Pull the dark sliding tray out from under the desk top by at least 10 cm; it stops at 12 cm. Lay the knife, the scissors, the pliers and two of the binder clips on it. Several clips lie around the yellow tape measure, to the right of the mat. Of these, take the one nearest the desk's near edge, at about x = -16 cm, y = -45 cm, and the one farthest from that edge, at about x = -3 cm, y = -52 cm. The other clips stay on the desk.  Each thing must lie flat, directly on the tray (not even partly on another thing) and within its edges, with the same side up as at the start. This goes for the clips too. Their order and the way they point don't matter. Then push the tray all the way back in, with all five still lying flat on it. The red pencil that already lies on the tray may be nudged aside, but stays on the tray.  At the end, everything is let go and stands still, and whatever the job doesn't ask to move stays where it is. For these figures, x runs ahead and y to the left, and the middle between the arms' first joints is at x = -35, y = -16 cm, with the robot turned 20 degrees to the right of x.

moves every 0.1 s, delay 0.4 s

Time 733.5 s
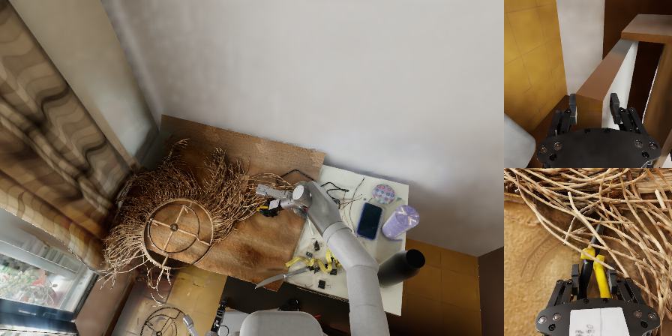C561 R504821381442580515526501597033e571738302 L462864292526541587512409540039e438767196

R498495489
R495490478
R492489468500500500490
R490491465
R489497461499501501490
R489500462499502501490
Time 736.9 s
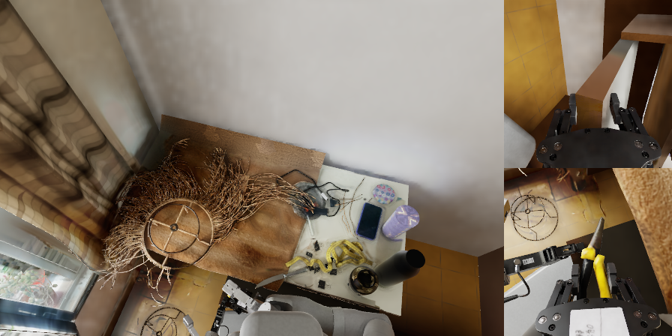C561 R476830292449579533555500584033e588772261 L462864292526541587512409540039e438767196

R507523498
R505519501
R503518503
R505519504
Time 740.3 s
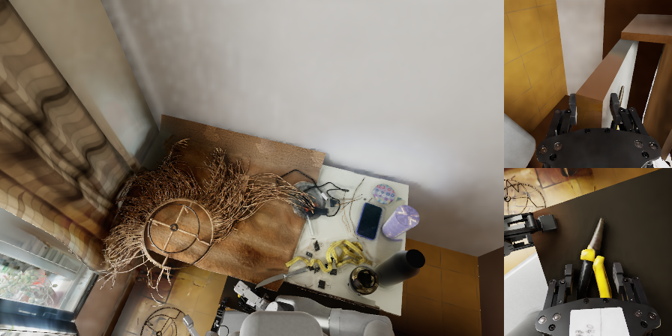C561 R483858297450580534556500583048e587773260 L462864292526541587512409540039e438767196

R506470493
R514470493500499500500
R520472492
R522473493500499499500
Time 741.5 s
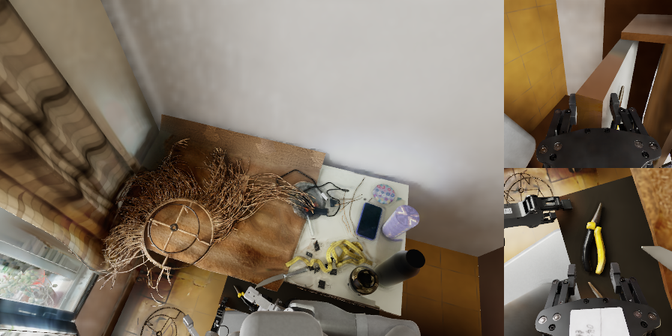C561 R497832286451581531552499585040e606763256 L462864292526541587512409540039e438767196

R530478511499490496494
R530479515498488495494
R530482523501488493495
R529485528504488492500
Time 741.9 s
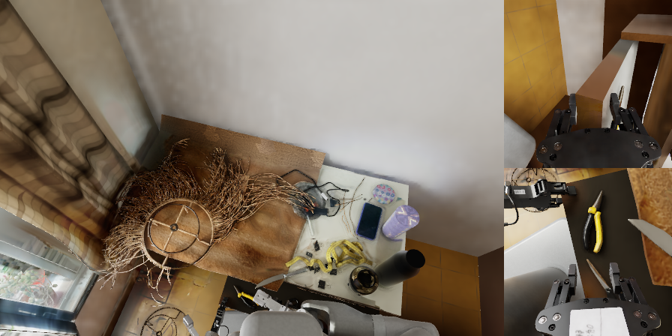C561 R506823283450583524544501590040e615754255 L462864292526541587512409540039e438767196

R527489529504487491500
R527493532504487491500
R525496535503486491500
R524498535501485491500
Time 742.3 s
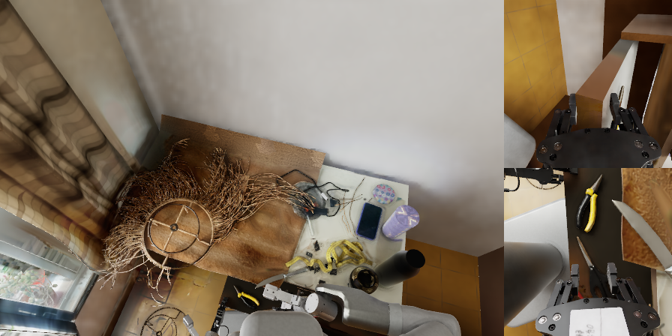C561 R517816288454588513527500596033e622742261 L462864292526541587512409540039e438767196

R521497536501485491500
R518497534501485492500
R511497523501491495500
R510498520501493496500
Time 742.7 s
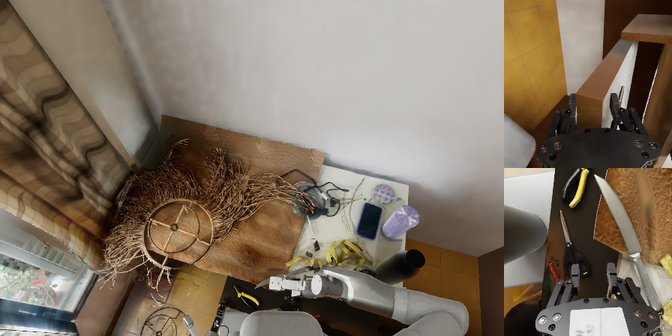C561 R527815298463593504505497600033e623732268 L462864292526541587512409540039e438767196

R510499516500491496500
R510498519501492496500
R507498515501493497500
R506499512501494497500
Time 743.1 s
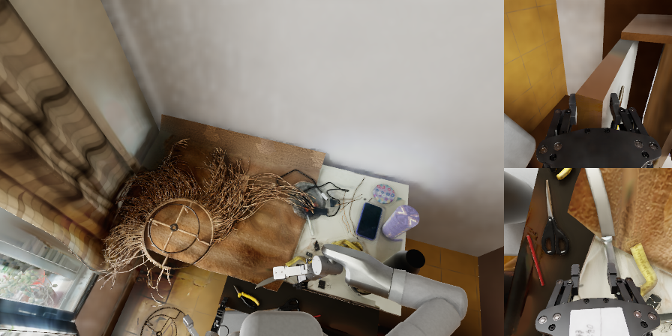C561 R533815307471596498489498599033e620726275 L462864292526541587512409540039e438767196

R505499510500496497500
R504498509500497498500
R504498508501496499500
R504499507500496499500
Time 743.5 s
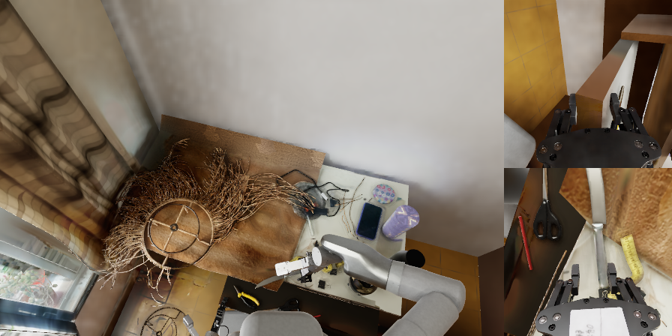C561 R537815312476597496478499598033e619723279 L462864292526541587512409540039e438767196

R504499507500497498500
R502499507501497498500
R500499504
R500499502
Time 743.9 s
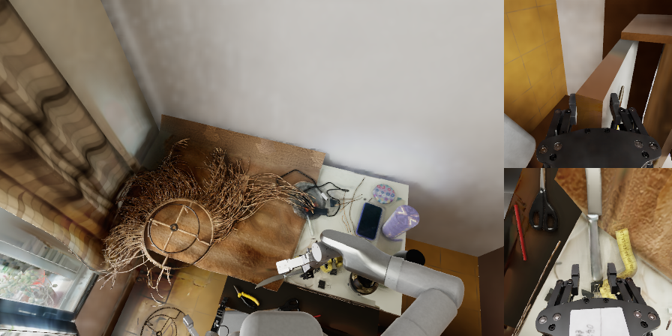C561 R539815314478597494474500596033e617722281 L462864292526541587512409540039e438767196

hold
hold
hold
hold
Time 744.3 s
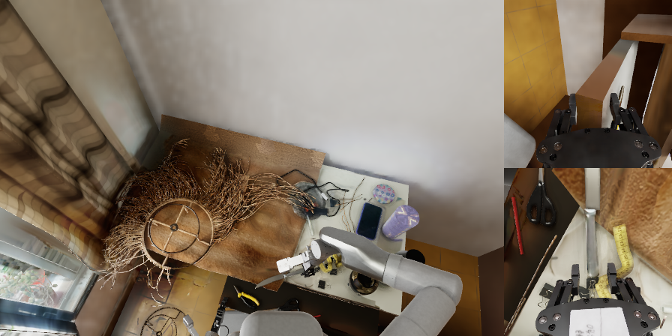C561 R540815316480598494471500596033e616721282 L462864292526541587512409540039e438767196

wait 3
R498508499
R497517499
R496524496
R496525495
R496520496
R497515497
R497510498
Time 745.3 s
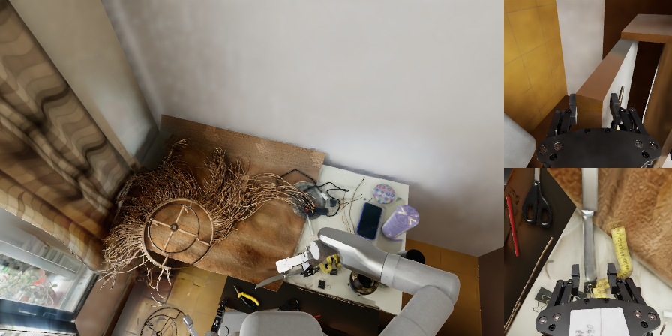C561 R539820317480598495471499596033e615723283 L462864292526541587512409540039e438767196

R498508497
R499504498499500500467
R499502499499500500467
R499501499500500500479
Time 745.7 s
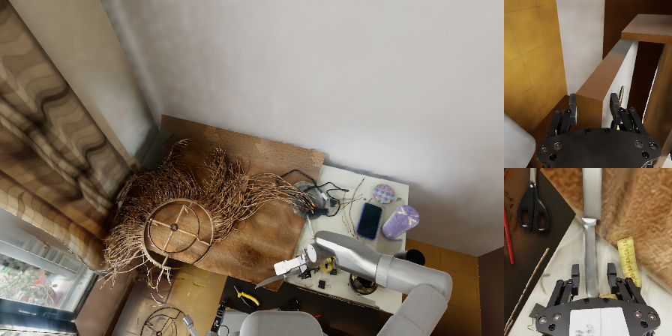C561 R538826316480598494471500596033e613726284 L462864292526541587512409540039e438767196

R499501499500500501484
R499501499500500501484
R500501498500501500484
R501494498
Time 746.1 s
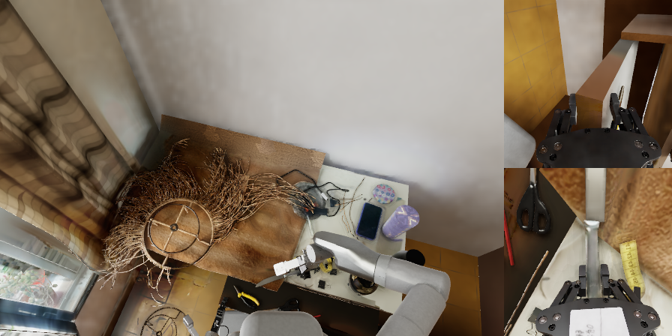C561 R537827316481598494471500596017e613727284 L462864292526541587512409540039e438767196

R501488498
R500482501
R500479504
R500486503
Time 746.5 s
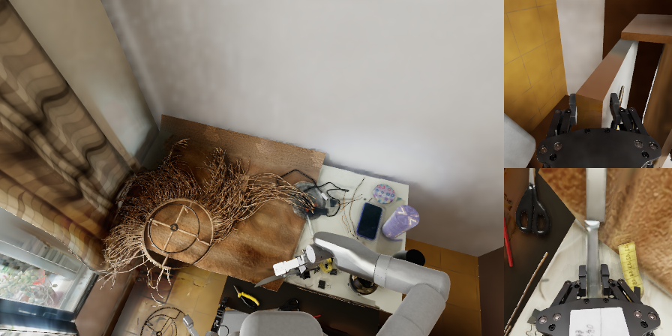C561 R537826315480598494471500596017e613726284 L462864292526541587512409540039e438767196

R500494503
R500498502
R501498502
R501498502
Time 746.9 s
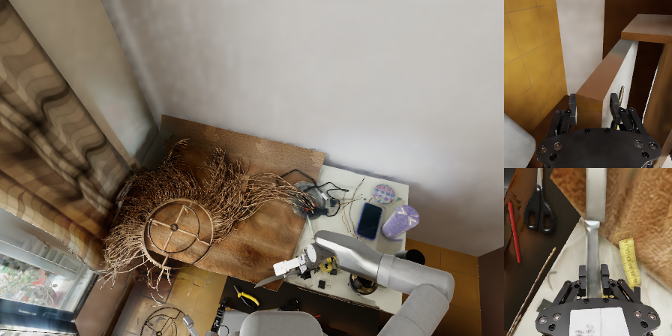C561 R537820315480598494471500596017e614724284 L462864292526541587512409540039e438767196

R500498502
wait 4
R503500489500504500490
R506500477500507500490
R508501467499509500490
R509501464499510500490
R509501463499510501490
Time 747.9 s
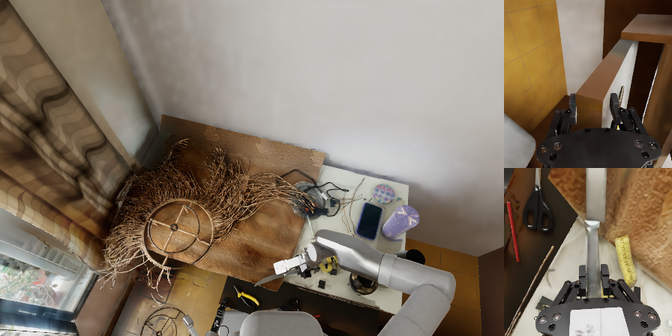C561 R537819315480598496474499597017e616724282 L462864292526541587512409540039e438767196

R509501463499510501490
R509501463499511500490
R509501463499511500490
R510502463497510501490
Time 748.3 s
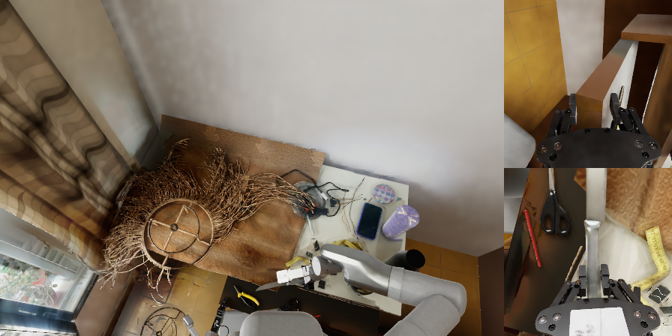C561 R541819302480598498488499599017e622725274 L462864292526541587512409540039e438767196

R512504463496509501490
R515506466495508500490
R517508466493508501490
R519511470494507502490
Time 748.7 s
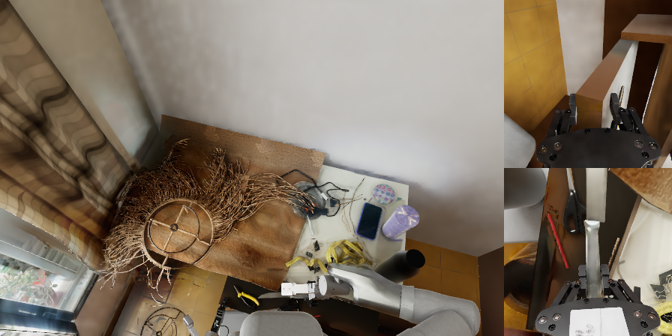C561 R544819288479598501503500600017e627726263 L462864292526541587512409540039e438767196

R522513471494507502490
R525515474497506502490
R527517478501506501490
R529520480503506498490
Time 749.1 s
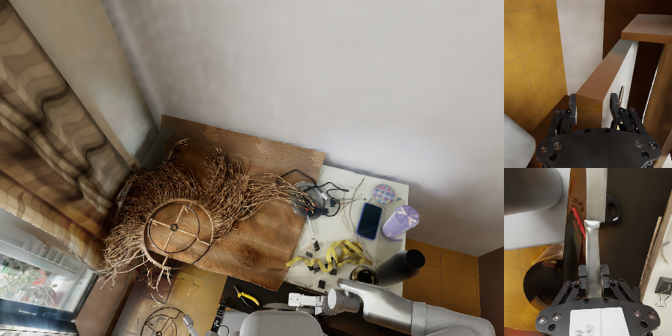C561 R550822276476597496514507599017e631723252 L462864292526541587512409540039e438767196

R529521481504505496490
R529521483503504496490
R529522485502503496490
R530523488501502497490
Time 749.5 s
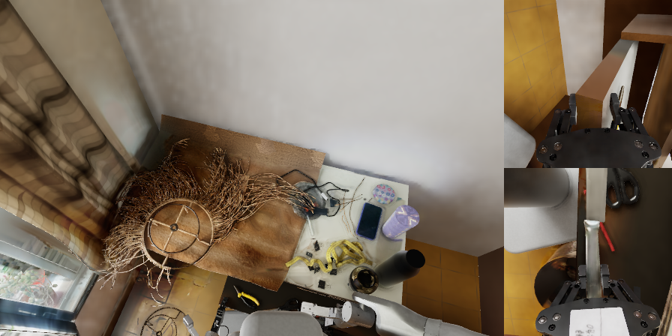C561 R559828269474597500522506597017e634718242 L462864292526541587512409540039e438767196

R530523488
R531523490
R531523490500501498490
R530523489
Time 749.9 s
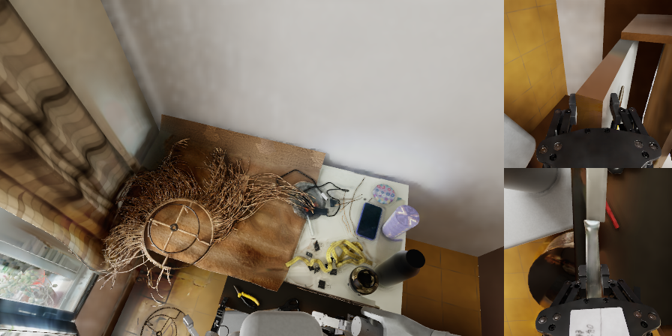C561 R569836264478597506526500596017e634715238 L462864292526541587512409540039e438767196

R529522489
R518514492499501499490
R512514494
R509516495
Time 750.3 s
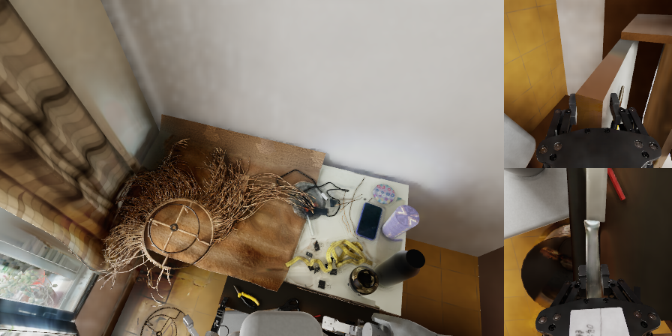C561 R580845261479598507528499596017e634714237 L462864292526541587512409540039e438767196

R511517494
R507513495
R504511495
R502510496
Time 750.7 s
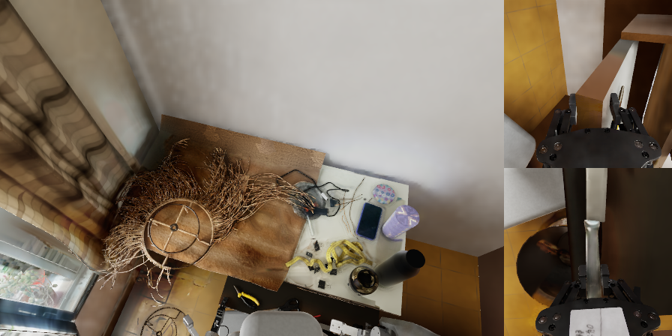C561 R587850259480598507529499596017e634715238 L462864292526541587512409540039e438767196

R502509496
R501508496
R501508496
R501508496
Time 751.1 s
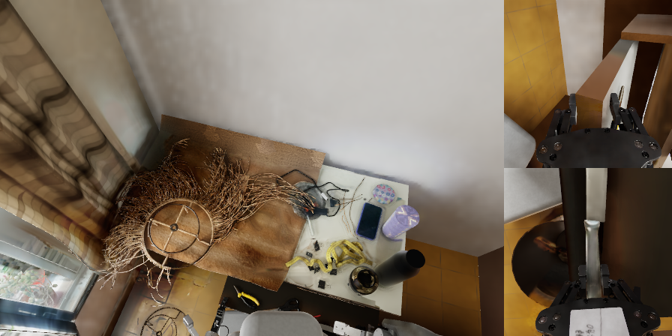C561 R590855258481598507529499596017e634718239 L462864292526541587512409540039e438767196

R501508496
R500505496
R498503497
R498502498
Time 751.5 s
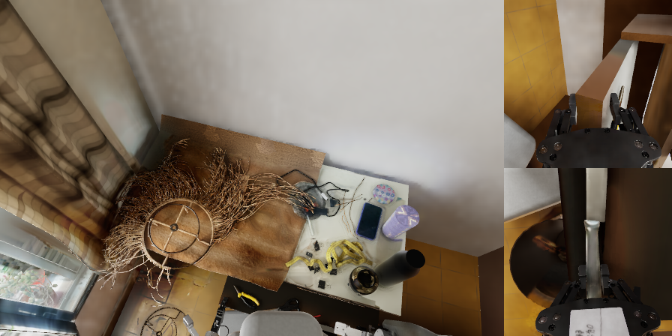C561 R591857258481598507529499596017e634719240 L462864292526541587512409540039e438767196

R498502498
R498501497
R497501497
R498501498
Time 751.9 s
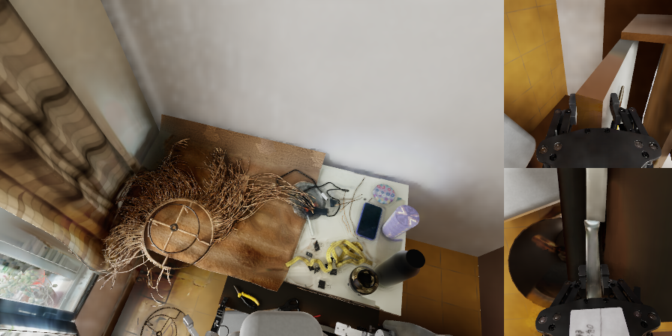C561 R592858257481598506529499596017e634720241 L462864292526541587512409540039e438767196

hold
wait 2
R500500499500500500516
R500500499500500500516
R500500500500500500514
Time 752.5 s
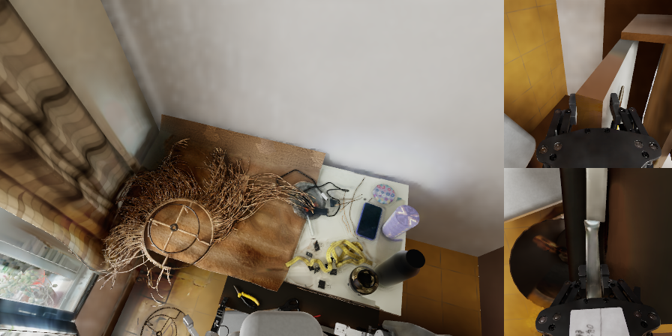C561 R591858257480598506529500596017e634721241 L462864292526541587512409540039e438767196

hold
hold
hold
hold
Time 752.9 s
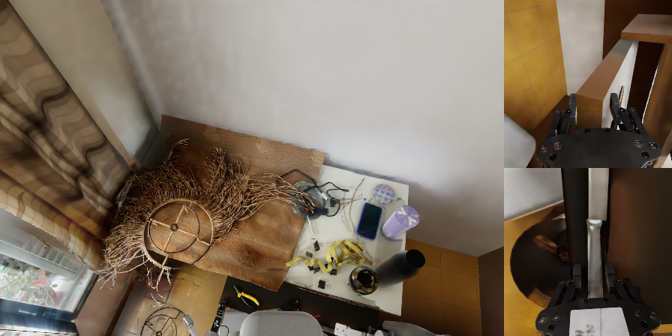C561 R591858257480598506529500596031e634720241 L462864292526541587512409540039e438767196

R500488500
R499476499
R497469501
R493467504
R489467506500500500505
R487468507501500500505
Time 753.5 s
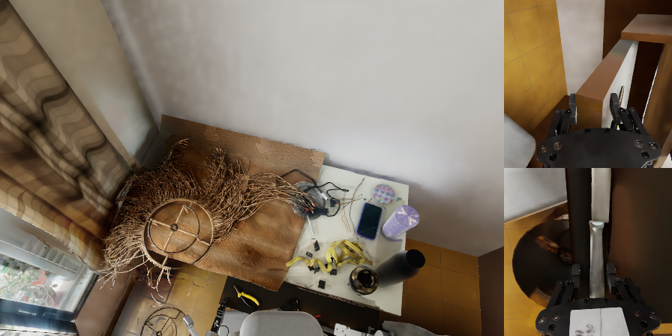C561 R590854256480598505528500596032e634717239 L462864292526541587512409540039e438767196

R486468508501501500507
R485468506
R485468507500500501506
R485469507499500502500
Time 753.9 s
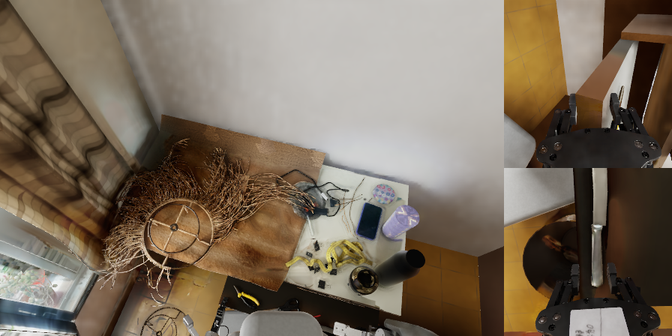C561 R586842257480598505528501596036e635709233 L462864292526541587512409540039e438767196

R486470512498499504505
R484471515496499506500
R485474521495499505500
R485477524495499503500
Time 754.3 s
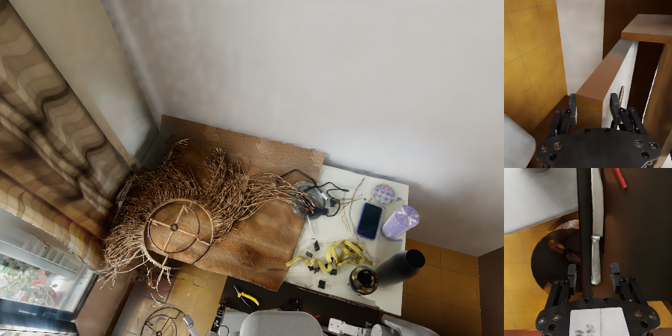C561 R579830259478598503528503596043e634703229 L462864292526541587512409540039e438767196

R484481529497498499500
R483484531498498496500
R482487533501499495500
R483490535505499493500
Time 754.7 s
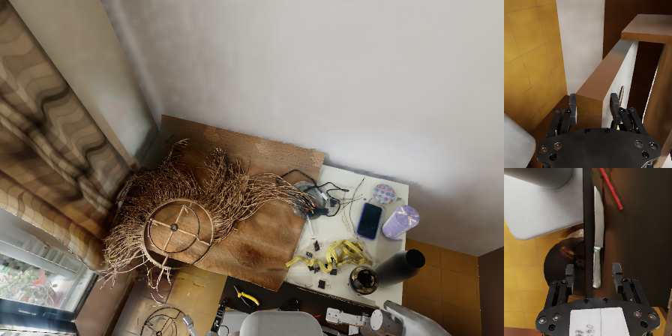C561 R573820265471596494526514596045e634703228 L462864292526541587512409540039e438767196

R484494534507500493505
R484496534508500495505
R486498534506499496500
R488499533505500496500
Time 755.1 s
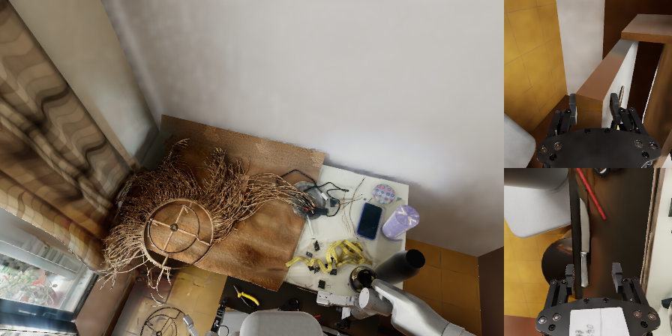C561 R569815277481598494527512596045e634711237 L462864292526541587512409540039e438767196

R492499522503500498500
R493499518501500499500
R495499519
R494499520501499499500
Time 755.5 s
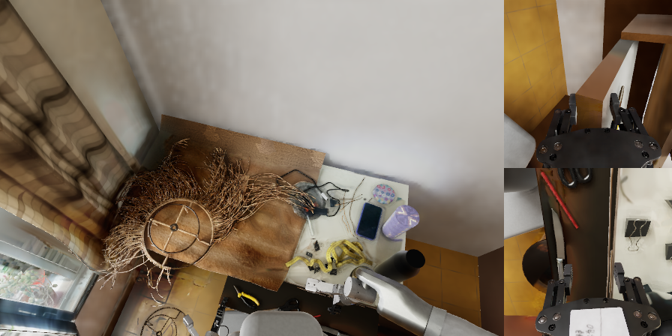C561 R564815290488599502527502596050e633719247 L462864292526541587512409540039e438767196

R496499516
R496499513
R497499510500500499500
R498500509
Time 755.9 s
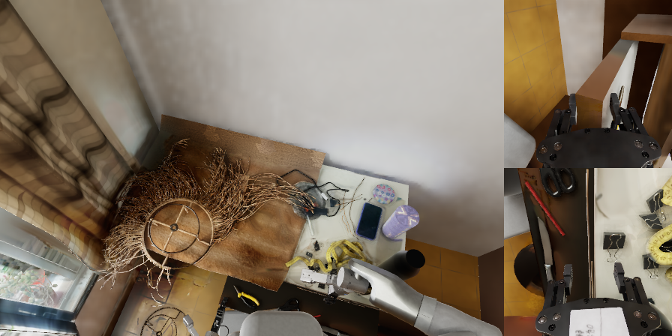C561 R562815297489599502527501596050e631723254 L462864292526541587512409540039e438767196

R498500508
R499500508500500499500
R499499507
R499499506
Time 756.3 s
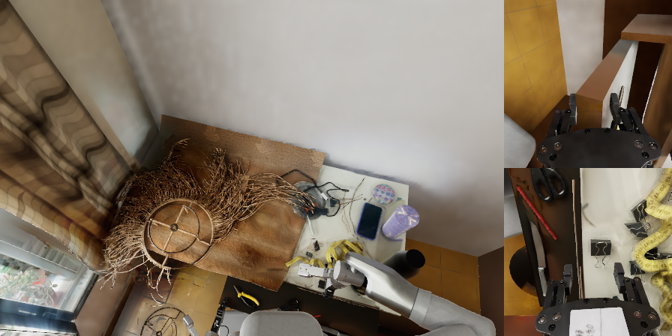C561 R561814301490599502527501596050e630724258 L462864292526541587512409540039e438767196

R500500504
R500500502
hold
hold
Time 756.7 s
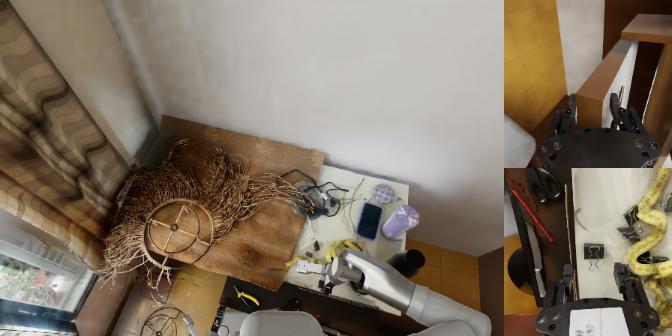C561 R560814303491600502526501596050e629725260 L462864292526541587512409540039e438767196

hold
R500508500
R500517500
R499524497
R499526497
R499521497
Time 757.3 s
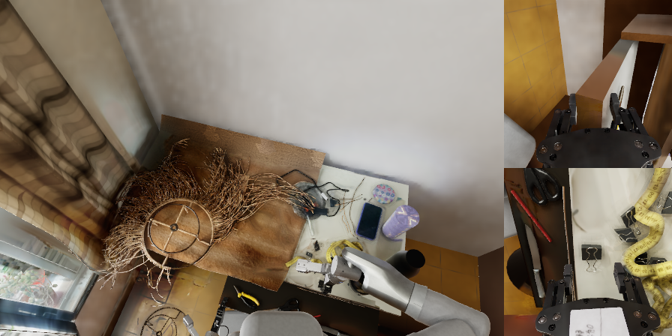C561 R560815304491600503527500596050e628726261 L462864292526541587512409540039e438767196

R499515497
R499509498
R500507498
R500504499500499499460
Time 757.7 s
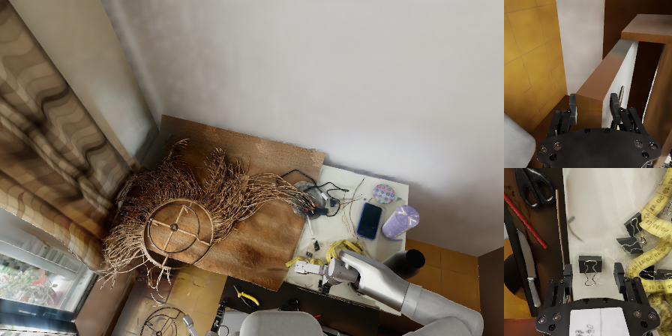C561 R560824304491600502527500596050e627729262 L462864292526541587512409540039e438767196

R500502499500499499460e499497504
R500501499500500500461
R500500501500500500473
R500500500500500500473
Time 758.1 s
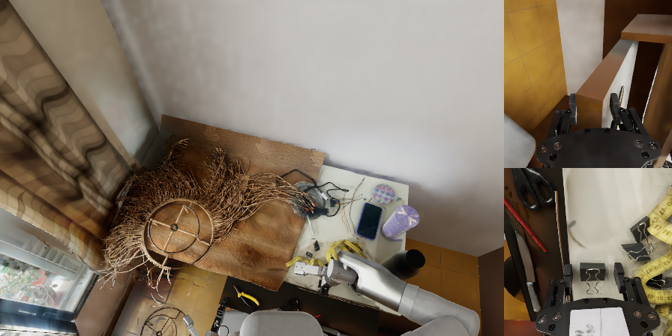C561 R560827304492600502526500597039e626730262 L462864292526541587512409540039e438767196

R500500500500500500473
R500493500
R500487500
R501482501
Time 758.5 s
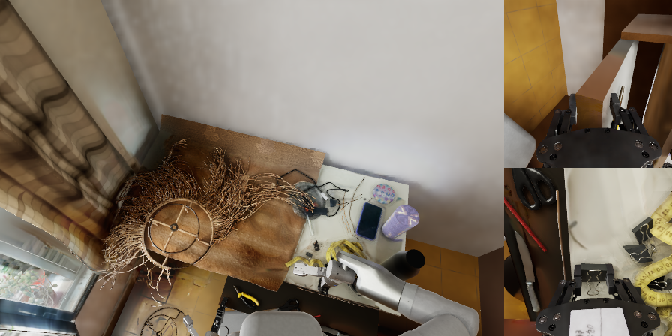C561 R559827304492600502526500597028e626730263 L462864292526541587512409540039e438767196

R502481501
R502487501
R502495501
R502499500
hold
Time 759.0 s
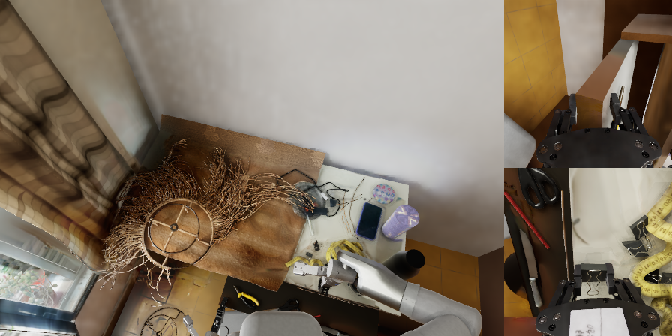C561 R559821303492600502525500597028e627728263 L462864292526541587512409540039e438767196

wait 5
R501500488
R501499477500501500490
R501500466499502500490
R501501464
R503505463498501501490
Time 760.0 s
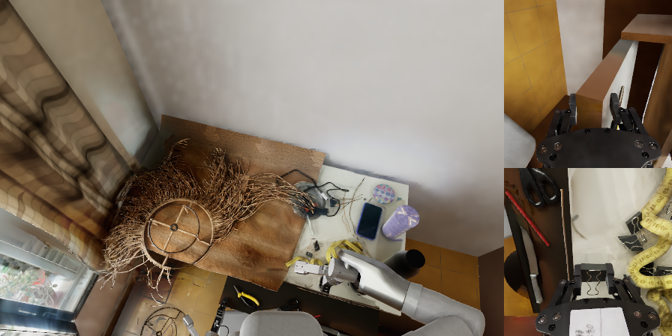C561 R559820303492600503526499597028e628727261 L462864292526541587512409540039e438767196

R504509464497502501490
R507518470
R509524475500501500490
R513530481
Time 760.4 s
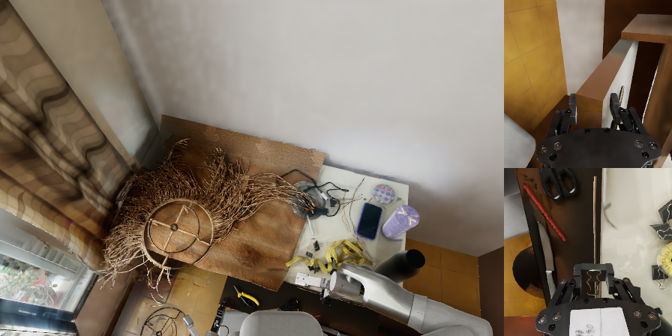C561 R560820290491600503528500596028e630726254 L462864292526541587512409540039e438767196

R514533485
R514534491
R512534493
R510535495
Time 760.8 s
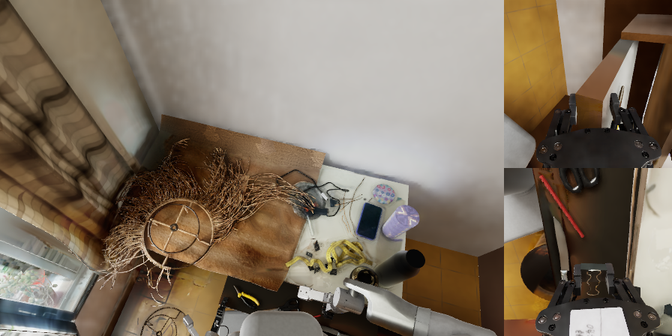C561 R562828281491600503530500595028e631726249 L462864292526541587512409540039e438767196

R510534495
R506521495
R504518496
R502520498
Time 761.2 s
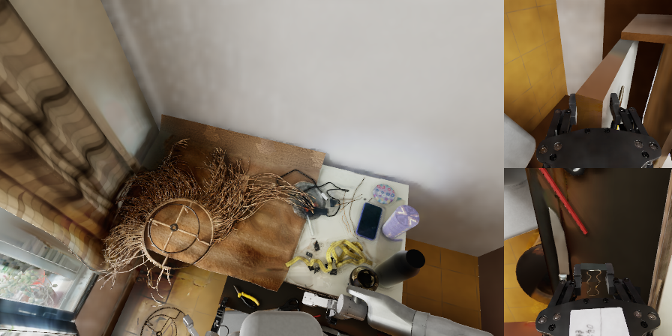C561 R568841279491600503530500595028e631728249 L462864292526541587512409540039e438767196

R503520497
R501515497
R500513498
R499512498
